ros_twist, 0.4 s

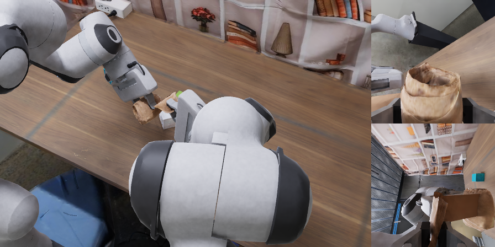R 428 36 299, 33 94 9, 2 9 -100, 8. L 462 132 209, -25 -71 -66, 22 62 -75, 59. Camera -160 -302 1110, 54 27 -79, 46 -89 0

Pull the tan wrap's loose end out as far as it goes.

right_twist: {linear: {x: -0.032, y: -0.061, z: 0.078}, angular: {x: -0.01, y: 0.00, z: 0.18}}
right_gripper: {position: 0.000}
left_twist: {linear: {x: -0.012, y: 0.096, z: -0.058}, angular: {x: 0.41, y: -0.13, z: 0.18}}
left_gripper: {position: 0.052}
